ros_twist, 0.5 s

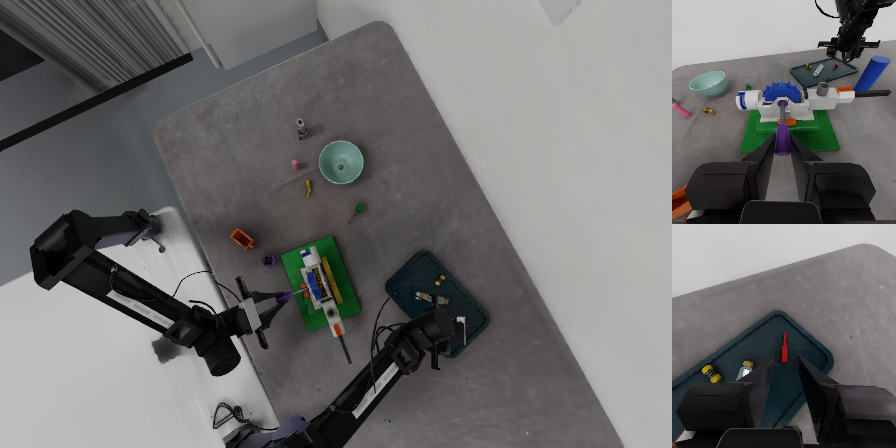R 588 -302 59, 61 -37 -70, -50 -87 2, 31. L 254 -35 114, 86 -6 -51, -12 -99 -8, 17. Camera 413 -17 936, 5 10 -99, 88 -47 0

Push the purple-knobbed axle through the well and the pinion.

right_twist: {linear: {x: 0.000, y: 0.000, z: 0.000}, angular: {x: 0.00, y: 0.00, z: 0.00}}
right_gripper: {position: 0.031}
left_twist: {linear: {x: 0.022, y: -0.003, z: 0.000}, angular: {x: 0.01, y: 0.00, z: 0.00}}
left_gripper: {position: 0.000}
